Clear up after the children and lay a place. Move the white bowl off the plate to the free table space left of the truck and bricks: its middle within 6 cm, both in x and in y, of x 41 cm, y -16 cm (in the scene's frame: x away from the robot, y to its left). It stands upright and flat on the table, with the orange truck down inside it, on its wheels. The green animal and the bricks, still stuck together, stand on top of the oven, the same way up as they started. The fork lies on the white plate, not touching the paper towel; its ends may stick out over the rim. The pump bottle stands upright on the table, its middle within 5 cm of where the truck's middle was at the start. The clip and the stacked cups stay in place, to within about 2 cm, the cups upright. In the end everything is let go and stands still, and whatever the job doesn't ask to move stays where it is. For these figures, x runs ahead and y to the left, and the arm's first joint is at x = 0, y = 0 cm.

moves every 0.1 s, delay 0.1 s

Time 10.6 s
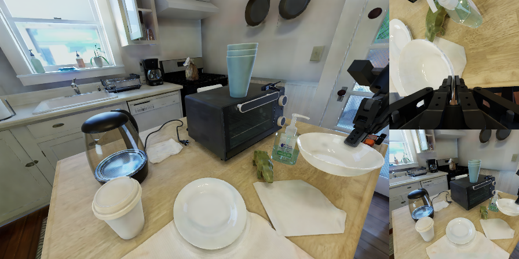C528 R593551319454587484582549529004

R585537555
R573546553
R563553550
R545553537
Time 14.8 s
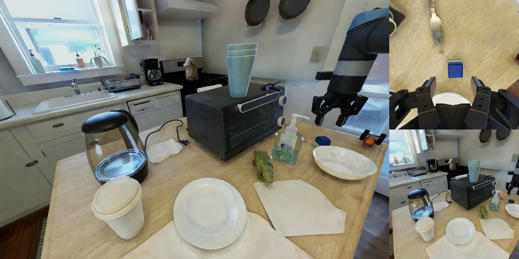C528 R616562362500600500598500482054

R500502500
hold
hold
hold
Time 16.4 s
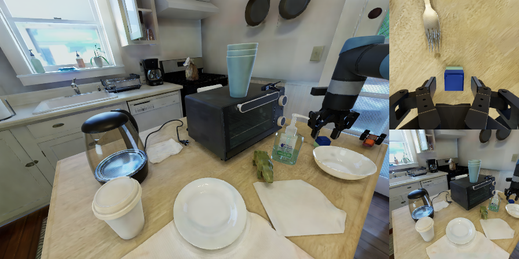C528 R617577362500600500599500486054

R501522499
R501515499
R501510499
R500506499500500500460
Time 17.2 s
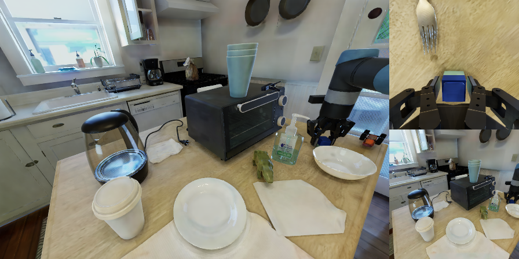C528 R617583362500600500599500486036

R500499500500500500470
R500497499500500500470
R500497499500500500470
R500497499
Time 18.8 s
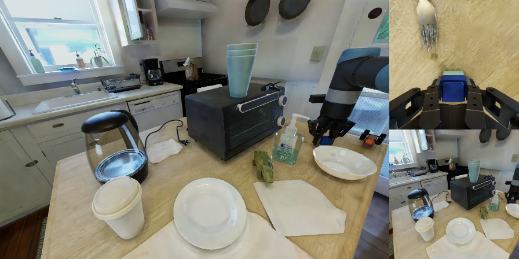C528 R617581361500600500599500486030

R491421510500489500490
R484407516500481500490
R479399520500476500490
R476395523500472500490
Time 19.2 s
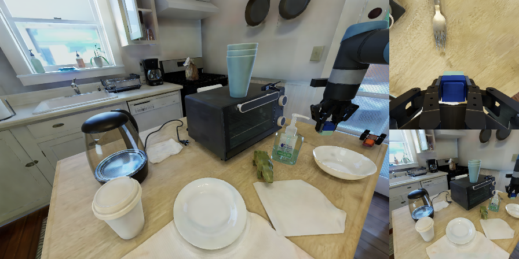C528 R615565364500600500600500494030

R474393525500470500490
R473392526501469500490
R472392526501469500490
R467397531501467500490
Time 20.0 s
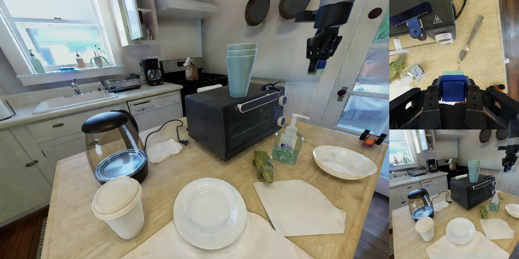C528 R601516379500600500590500545030

R425486572500466500490
R423506575500467500490
R422520575500467500490
R428535569500470500490
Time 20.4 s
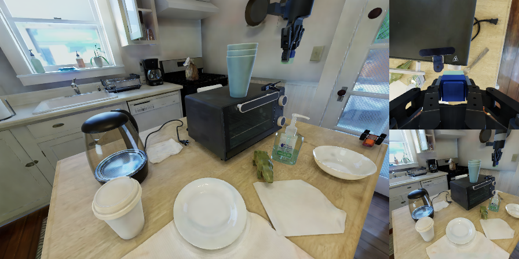C528 R584510396500600500573500568030

R435546562499473500490
R453550544499481500490
R469551528499488500490
R482544515500493500490
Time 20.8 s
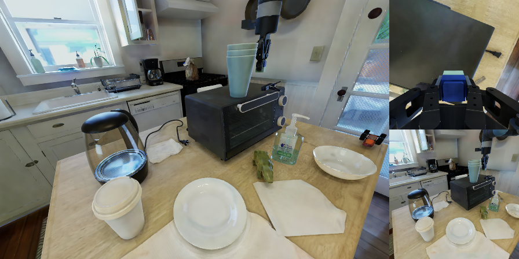C528 R569519410500600500557500582030

R490538508500497500490
R494527504
R496519502
R497513501
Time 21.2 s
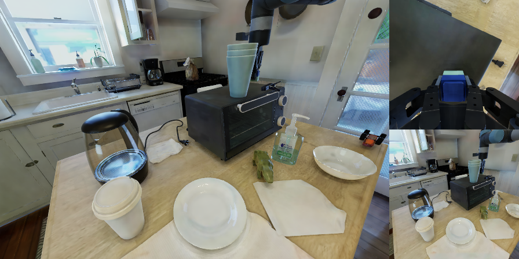C528 R566527413500600500553500585030

R498509500
R498507500
R498506500
R498504500
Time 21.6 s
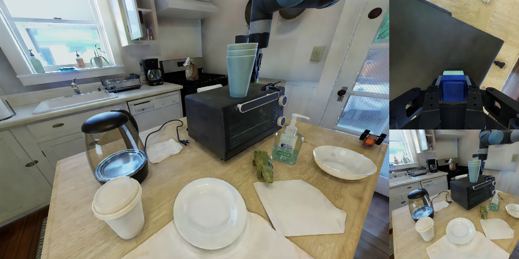C528 R566529413500600500553500585030

R499502500
hold
hold
hold
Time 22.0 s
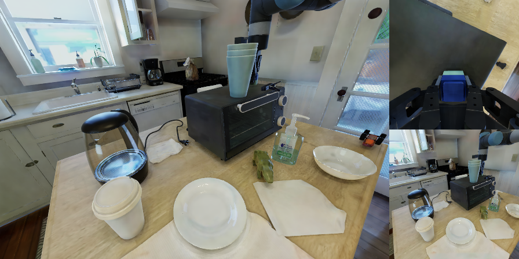C528 R566530413500600500553500585030

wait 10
R500498500500500500524
R500498500500500500524
R500499500500500500524
R500499500500500500524
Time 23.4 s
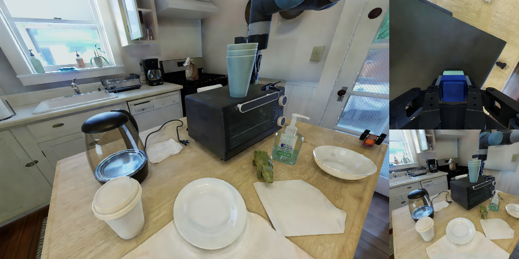C528 R566530413500600500553500585033

R500482500500500500519
R501465500500500500505
R520458488500494504500
R539456477500489508500
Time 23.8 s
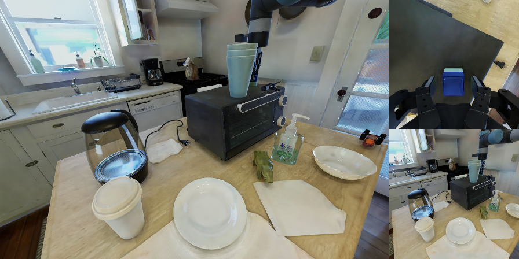C528 R566527413500600500553500585054

R561467464500483513500
R577479454500479517500
R586492448500476520500
R592501445500475521500
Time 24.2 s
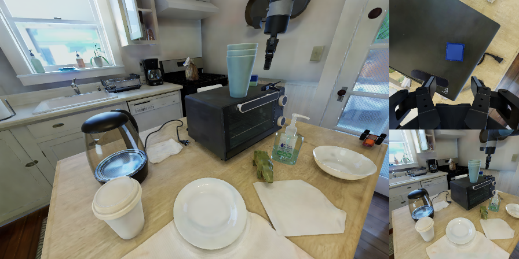C528 R579517406491600499542505591054

R594512445500474522500
R594520446500473522500
R593530450500473522500
R592538452500473523500
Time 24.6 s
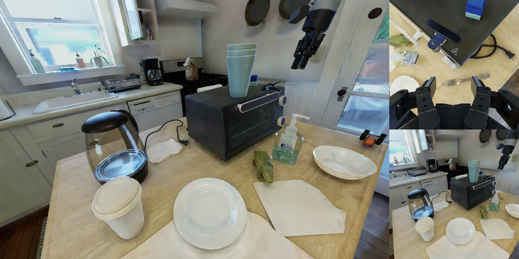C528 R601519394474596495520511597054

R590547456500473523500
R588554458500473523500
R587559461500474522500
R586563464500474522500
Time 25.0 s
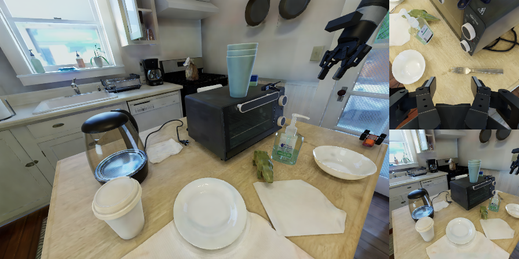C528 R624529383459590487495513599054

R586566468499474522500
R586568471499474523500
R586569475499474523518
R586568478499474522518
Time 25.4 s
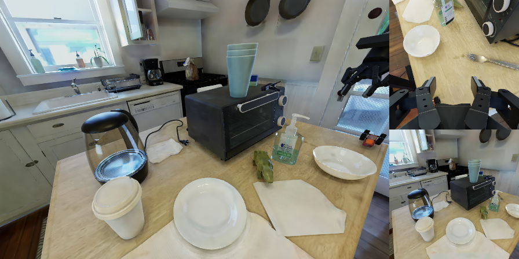C528 R645544375447582476472510595054

R578562483499476520527
R570556487499479518527
R556545490499483514520
R544537493499487512513
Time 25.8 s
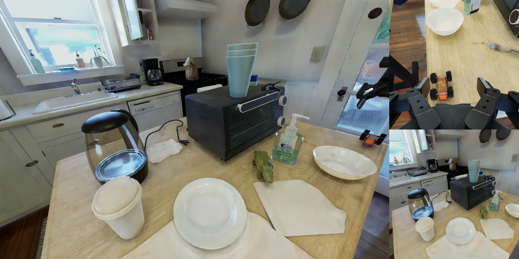C528 R664558371441572464452504588075

R529526495499491508506
R517517497499495505500
R509511498500497503500
R504507499
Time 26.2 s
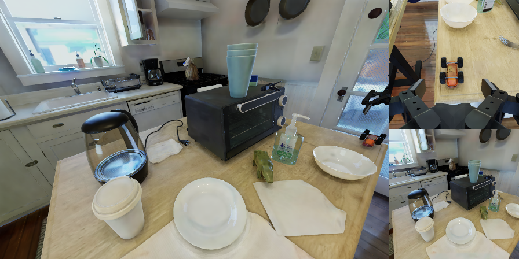C528 R672564370439568459445500583085

R502505499
R501505499
R500504499
R500503499
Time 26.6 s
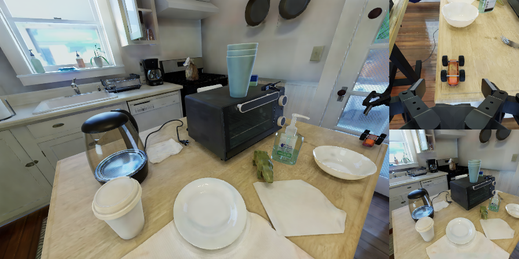C528 R673565370438567459444499583085

hold
hold
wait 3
R497503498495500507500
R494507496490500514500
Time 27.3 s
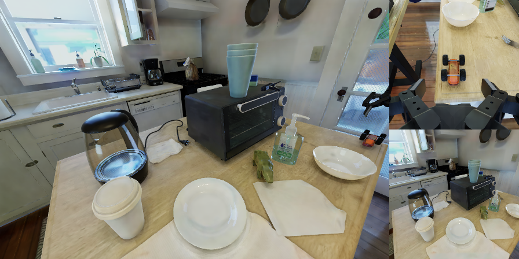C528 R673566370438567458444499583085

R490512493483501525500
R487515492477501533500
R486516491475501536500
R486515492475501537500
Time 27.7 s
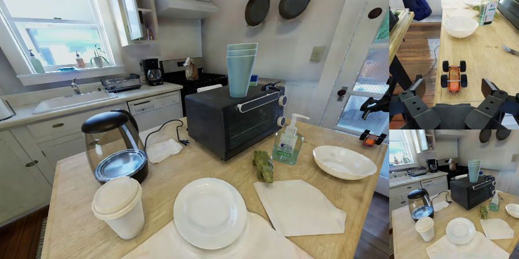C528 R671569368428549451444500583085

R486515492480501530500
R486516492485501522500
R485516491491501514500
R484517490495501508500
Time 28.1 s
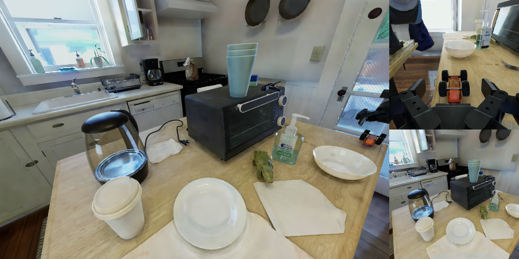C528 R667573366419520445444500583085

R485515491498501504500
R486513492
R489510495
R493506497
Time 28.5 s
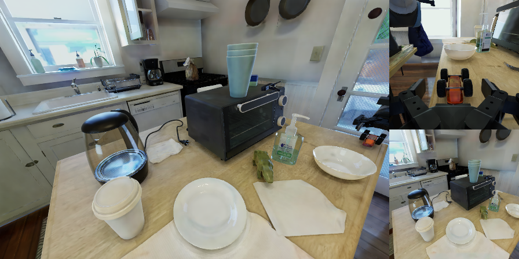C528 R664576363417514445445500583085

R495503499500500500460
R497500500500500500460
R498499501500500500460
R498499501
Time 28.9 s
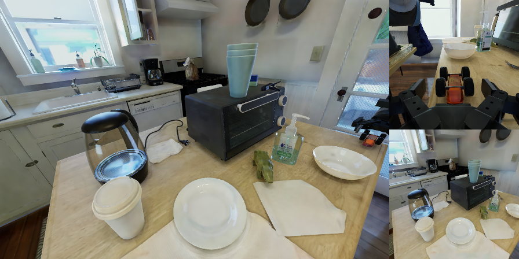C528 R663578362417514445445500583079

R499499501500500500460
R500499501500500500460
R500499501500500500460
R501499500500500500460
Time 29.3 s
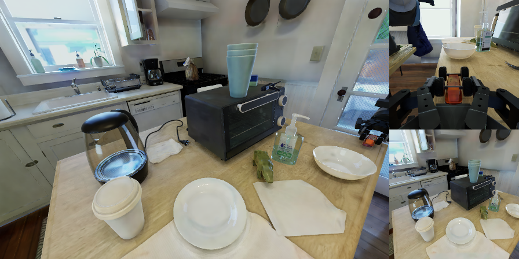C528 R663578363417514445445500583051

R501499500500500500460
R499483499497501494490
R497466498494502489490
R490458494484506479490
